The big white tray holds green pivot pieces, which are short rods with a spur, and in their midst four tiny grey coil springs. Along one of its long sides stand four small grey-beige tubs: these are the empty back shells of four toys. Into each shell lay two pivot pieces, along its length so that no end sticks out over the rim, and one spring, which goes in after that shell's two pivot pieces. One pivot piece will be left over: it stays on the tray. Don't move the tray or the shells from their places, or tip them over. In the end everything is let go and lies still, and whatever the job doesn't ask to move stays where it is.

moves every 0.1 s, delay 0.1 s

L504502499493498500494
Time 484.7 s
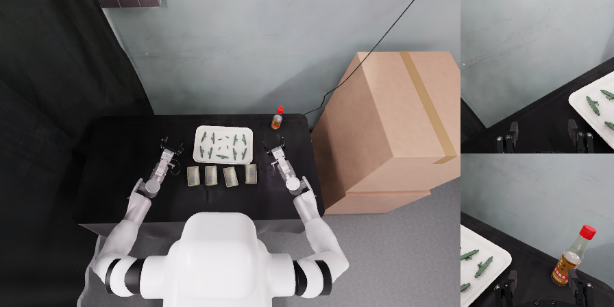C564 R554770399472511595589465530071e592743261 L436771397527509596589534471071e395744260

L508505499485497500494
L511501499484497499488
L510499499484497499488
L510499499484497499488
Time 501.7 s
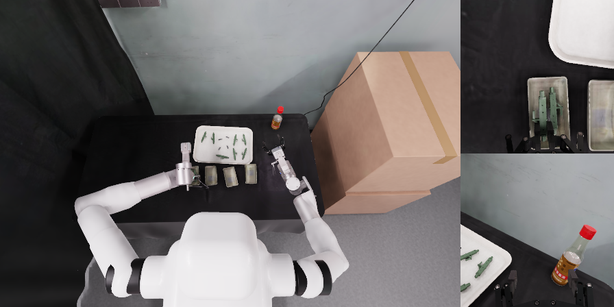C564 R554770399472511595589465530071e592743261 L456792356497595530599500512009e388709298

hold
hold
hold
hold
L500500500501500500514
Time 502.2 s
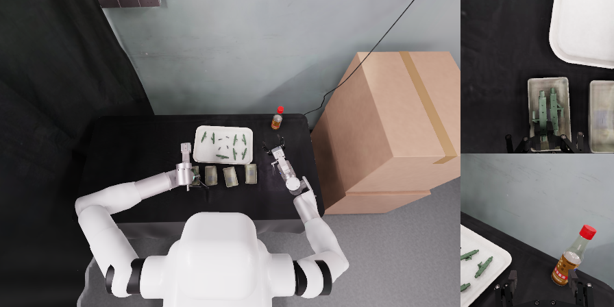C564 R554770399472511595589465530071e592743261 L456792356497595530599500511009e388709298

L500500500501500500505
hold
hold
hold
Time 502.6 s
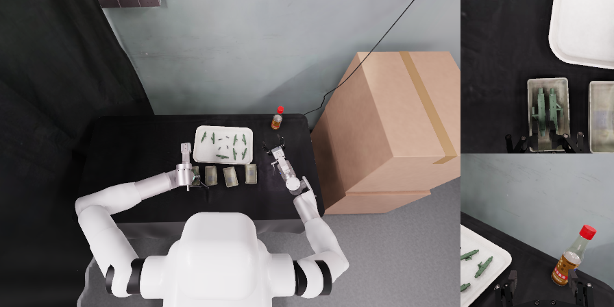C564 R554770399472511595589465530071e592743261 L456792356497595531599500512014e388709298

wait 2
L502491503
L504481506
L513482519501506500507
L520489528502512500507
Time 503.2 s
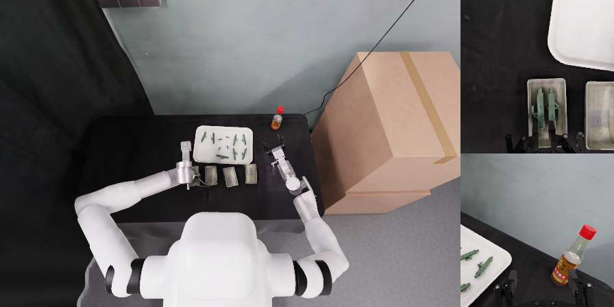C564 R554770399472511595589465530071e592743261 L459788358498595531600500508016e390708300

L519494529503511499500
L518496529503511499500
L519498530502512500500
L521498532503512500500
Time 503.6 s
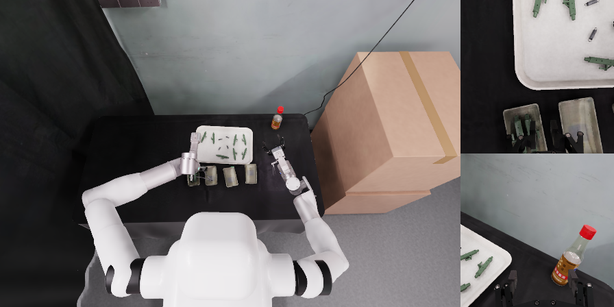C564 R554770399472511595589465530071e592743261 L467787369505594533599498490021e396707305

L521498532503512500500
L521499531502512500500
L520499531502512500500
L520499531503512500500
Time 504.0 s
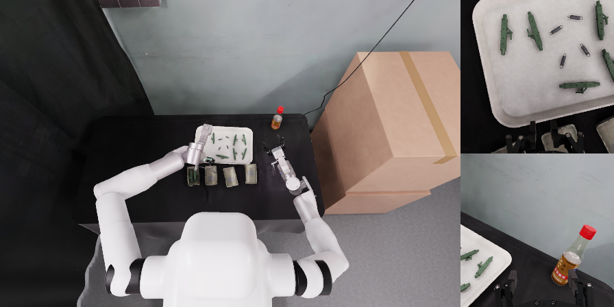C564 R554770399472511595589465530071e592743261 L477787381512593535596498472021e406705311

L520498531503512500500
L519498529502511501500
L511498519501506501500
L510500516501505500500
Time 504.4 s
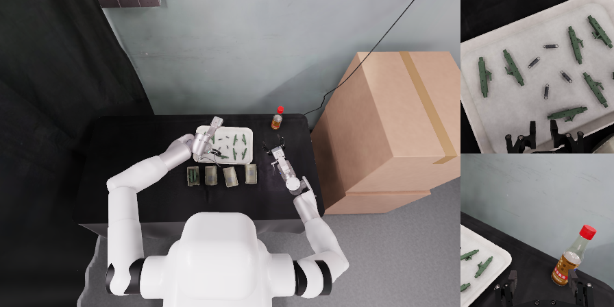C564 R554770399472511595589465530071e592743261 L484786392518592536591499458021e416704315

L510502517502507500500
L510501516502506501500
L507501513501505501500
L504500508
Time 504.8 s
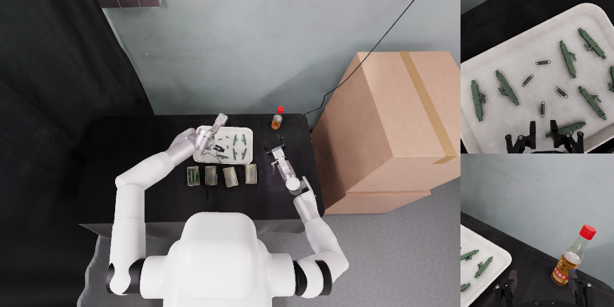C564 R554770399472511595589465530071e592743261 L489788397522591535586499450021e423703317

L502502506500502501500
L503503506501503500500
L503503506
L502503507501502500500
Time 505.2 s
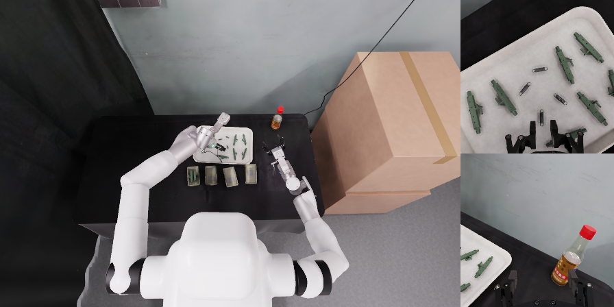C564 R554770399472511595589465530071e592743261 L490789399523591535585499447021e427702318

L503502504
L501504503
L501506502500501500500
L501505501
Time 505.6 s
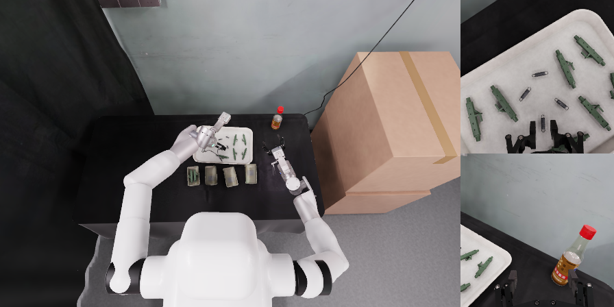C564 R554770399472511595589465530071e592743261 L490790400524591535584499445021e429702318

hold
hold
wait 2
L500504500
L500508500
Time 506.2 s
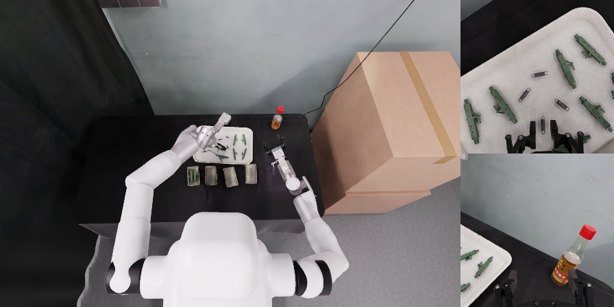C564 R554770399472511595589465530071e592743261 L491791401524590535583499445021e430703318

L500510500
L501508500
L500508500
L500508500
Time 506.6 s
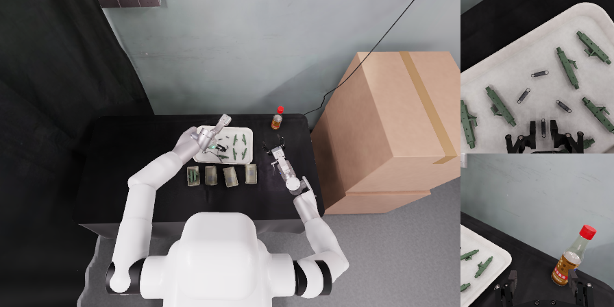C564 R554770399472511595589465530071e592743261 L491795401524591535583499445021e432705317

L500505500
L500503499500500501494
L500502500500500500494
L500502500500500500489
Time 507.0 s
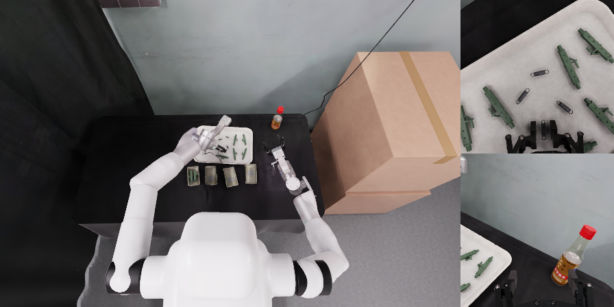C564 R554770399472511595589465530071e592743261 L491796401524591535583499445016e433705317

L499501500500500500491
L500501500500500501493
L500500500500500500495
hold
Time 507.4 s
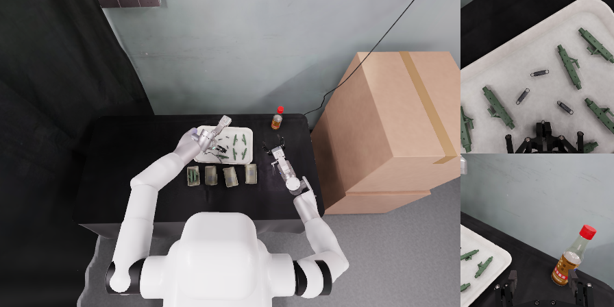C564 R554770399472511595589465530071e592743261 L491797401524591535583500445003e433706317

hold
hold
hold
L500500500500500500504
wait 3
L500489499500498500500
L499478499500496500500
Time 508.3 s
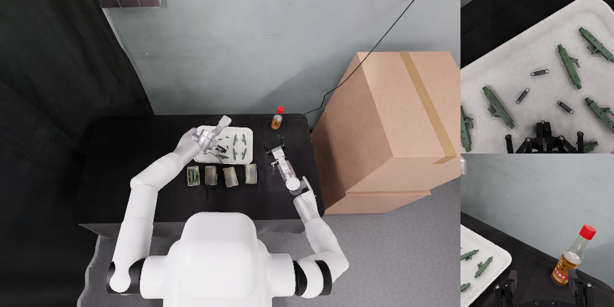C564 R554770399472511595589465530071e592743261 L491796400523591535584500446003e430705317

L491471490499490500500
L482470481499484500500
L479481474498484500500
L480492472498486499500
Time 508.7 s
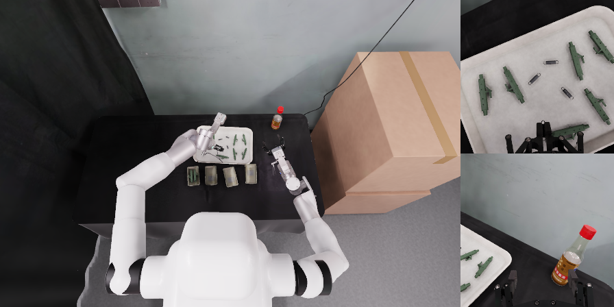C564 R554770399472511595589465530071e592743261 L484785394514592538593500464003e419705315

L484499476499489499500
L482500476499488500500e476514486
L479500472498487500500e476514485
L483501475498489499500
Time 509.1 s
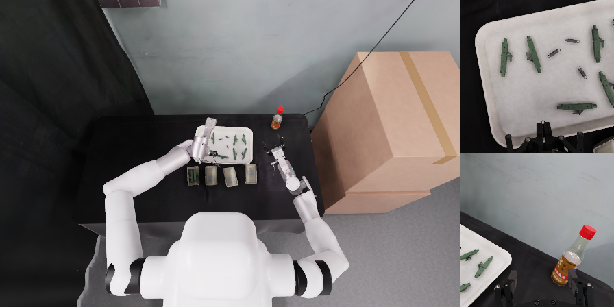C564 R554770399472511595589465530071e592743261 L476785384507592538598500482003e408708311

L482501477499488500500
L480501474499487500500
L482502476498489500500
L485504480498490500500
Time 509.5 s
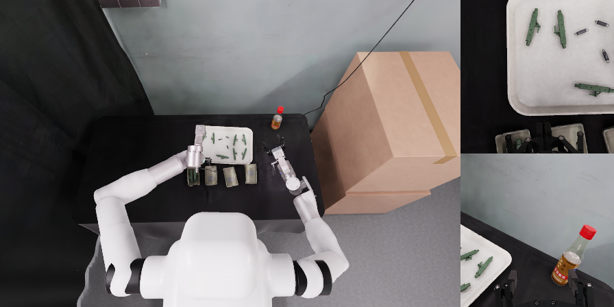C564 R554770399472511595589465530071e592743261 L468785374501593537600500499003e400711306

L488506484499491500500
L489507485499493500500
L491505488499494500500e493495498
L495503494500497500500e496492501
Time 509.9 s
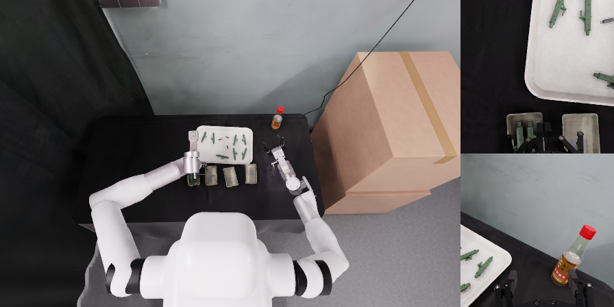C564 R554770399472511595589465530071e592743261 L463787369497594535599499511003e397712303

L497504498
L497506498
L497507497
L497508497499499501500
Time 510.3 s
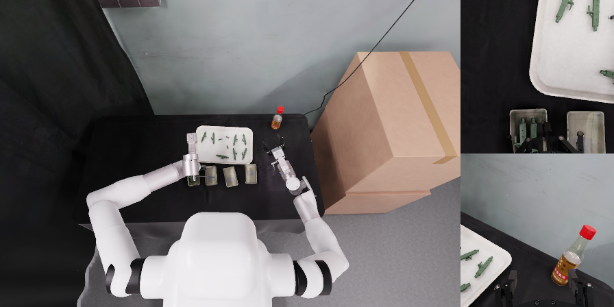C564 R554770399472511595589465530071e592743261 L462789368496593536599499511003e396711303

L498506498
L499506499
L500507500e501496503
L500506500e500494503
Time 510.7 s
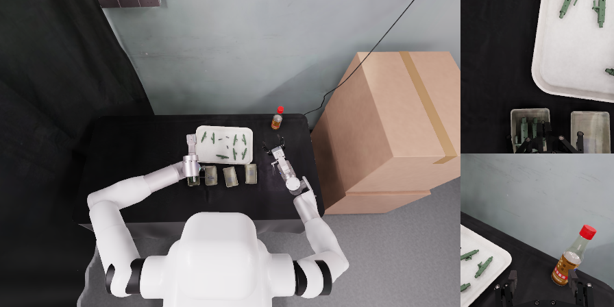C564 R554770399472511595589465530071e592743261 L462792367496594535599500512003e396711303

L499501501
hold
hold
hold
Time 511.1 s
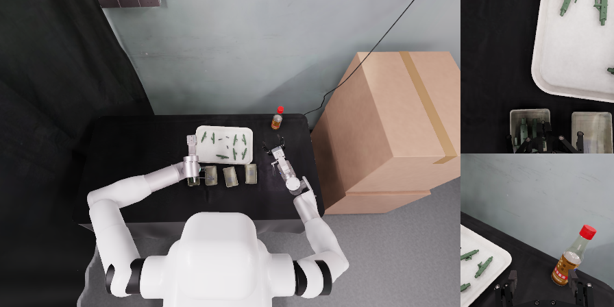C564 R554770399472511595589465530071e592743261 L462792367496593535599500512003e396710304

L500500500500500500514
L500500500500500500509
L500500500500500500505
hold
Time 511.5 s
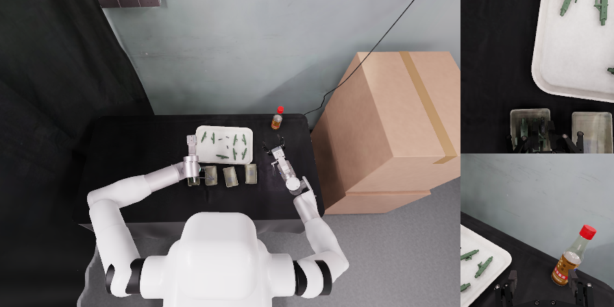C564 R554770399472511595589465530071e592743261 L462792367495593535599500512012e396710304

hold
hold
L500491504
L500482507
L502483522503505500508
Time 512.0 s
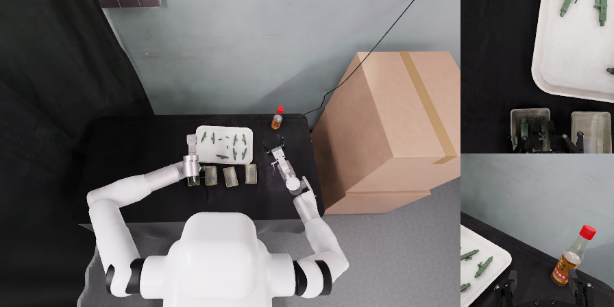C564 R554770399472511595589465530071e592743261 L462789368495594535599500512012e397709305

L504490533504509499508
L501495534503508500505
L500498534503508501500
L502499536504509500500
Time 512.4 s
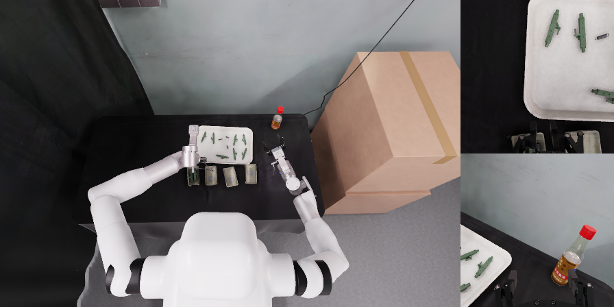C564 R554770399472511595589465530071e592743261 L464786382502592540600499499019e400707308

L502499537504509500500
L500500523502505501500
L500500523502506501500
L502500531503509500500
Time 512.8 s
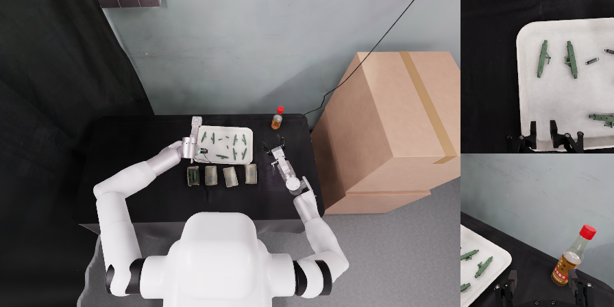C564 R554770399472511595589465530071e592743261 L466786393507590543599498487019e405705311

L500499535504508500500
L499500523502505501500
L499502518501504501500
L501503519502505501500e515503505
